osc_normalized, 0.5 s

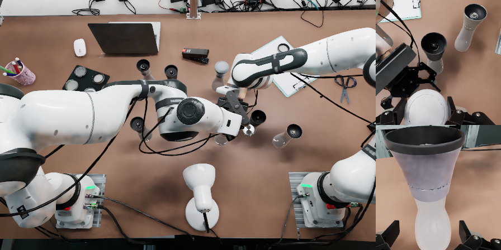R 238 -125 65, -81 24 -53, 29 96 -1, 89. L 230 -126 224, 20 -43 -88, -91 -41 0, 63. Camera -44 18 1044, 32 2 -95, -1 -100 -2

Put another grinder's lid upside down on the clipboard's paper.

[0.318, -0.078, 0.324, 0.061, 0.080, -0.034, -1.00, 0.126, -0.066, 0.170, 0.011, -0.288, -0.178, 0.47]
